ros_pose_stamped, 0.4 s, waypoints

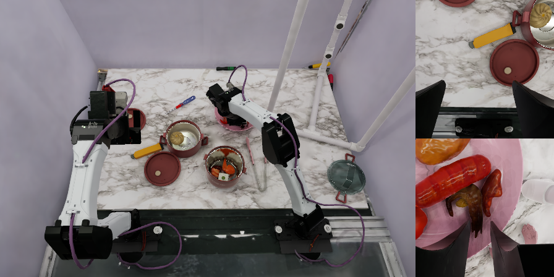R 434 -120 37, 40 -47 -79, -19 -88 43, 27. L 259 310 225, 57 1 -82, 2 -100 0, 86. Camera -169 51 972, 49 -2 -87, -1 -100 1
right_pose: {position: {x: 0.4337, y: -0.1196, z: 0.0372}, orientation: {x: 0.944, y: -0.045, z: 0.222, w: 0.240}}
right_gripper: {position: 0.0272}
left_pose: {position: {x: 0.2589, y: 0.3104, z: 0.2245}, orientation: {x: -0.955, y: -0.008, z: -0.298, w: 0.004}}
left_gripper: {position: 0.0862}

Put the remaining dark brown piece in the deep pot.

right_pose: {position: {x: 0.4398, y: -0.1185, z: 0.0261}, orientation: {x: 0.947, y: -0.032, z: 0.236, w: 0.217}}
right_gripper: {position: 0.0265}
left_pose: {position: {x: 0.2589, y: 0.3103, z: 0.2246}, orientation: {x: -0.955, y: -0.008, z: -0.298, w: 0.004}}
